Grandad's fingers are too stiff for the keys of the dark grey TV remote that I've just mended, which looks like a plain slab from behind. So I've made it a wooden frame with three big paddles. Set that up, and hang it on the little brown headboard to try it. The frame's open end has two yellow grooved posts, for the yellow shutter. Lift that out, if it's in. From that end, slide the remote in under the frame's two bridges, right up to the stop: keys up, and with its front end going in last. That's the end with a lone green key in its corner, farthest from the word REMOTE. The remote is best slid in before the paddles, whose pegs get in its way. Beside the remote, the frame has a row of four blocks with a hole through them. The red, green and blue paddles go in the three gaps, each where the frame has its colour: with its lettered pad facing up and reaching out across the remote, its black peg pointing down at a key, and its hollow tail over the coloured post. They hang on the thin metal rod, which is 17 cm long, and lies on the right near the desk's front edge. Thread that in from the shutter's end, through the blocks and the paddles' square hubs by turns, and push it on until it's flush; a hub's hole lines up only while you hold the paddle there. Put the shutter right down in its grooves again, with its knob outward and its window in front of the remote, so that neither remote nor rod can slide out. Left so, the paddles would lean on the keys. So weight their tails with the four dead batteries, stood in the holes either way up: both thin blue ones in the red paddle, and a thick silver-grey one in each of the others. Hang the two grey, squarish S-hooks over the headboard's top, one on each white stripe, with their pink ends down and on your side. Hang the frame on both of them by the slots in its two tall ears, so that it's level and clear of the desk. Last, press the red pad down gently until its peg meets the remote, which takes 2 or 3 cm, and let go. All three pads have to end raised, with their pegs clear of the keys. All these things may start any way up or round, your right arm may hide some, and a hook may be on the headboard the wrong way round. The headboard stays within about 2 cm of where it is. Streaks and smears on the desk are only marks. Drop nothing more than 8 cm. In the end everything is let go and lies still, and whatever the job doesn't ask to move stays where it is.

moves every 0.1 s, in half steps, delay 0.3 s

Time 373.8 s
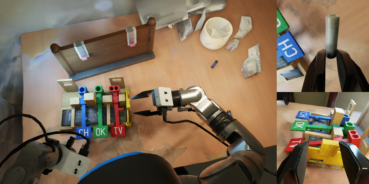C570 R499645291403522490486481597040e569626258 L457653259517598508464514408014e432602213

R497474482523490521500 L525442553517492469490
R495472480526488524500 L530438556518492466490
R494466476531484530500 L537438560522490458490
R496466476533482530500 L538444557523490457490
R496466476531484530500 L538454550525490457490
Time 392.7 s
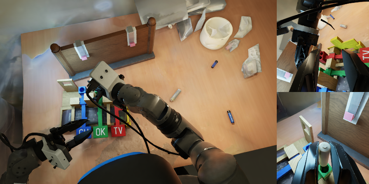C570 R468638310422540548554503584013e537632265 L472633275584515552528571435030e437618210

R502510499
R504514499
R504514499
R504514501
R502510501
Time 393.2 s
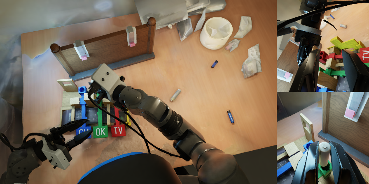C570 R468639310422539548554503584013e538633264 L472633275584515552528571435030e437618210

R504508501
R504506499
R502504499
R504504499
R502504499
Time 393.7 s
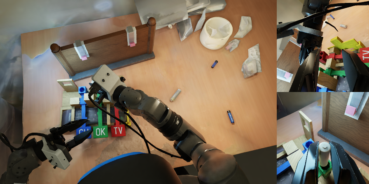C570 R468641310422539548554503584013e538633264 L472633275584515552528571435030e437618210

R504504499
R504504499
R502504499
R502504499
R504504499
R504504499
R502504499
R506508502
R508510502
R506510502
R504510501
R504510499
R504510499
R503514503496502499490
R502516507492502498490
R504518509490502497490
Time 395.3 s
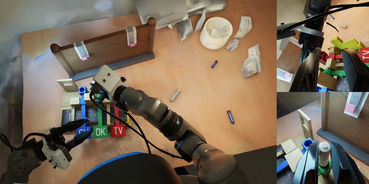C570 R469642310422539548554503584013e539633264 L472633275584515552528571435030e437618210

R502512509490500499490
R502510507492500500490
R503508503
R502506501
R502506501
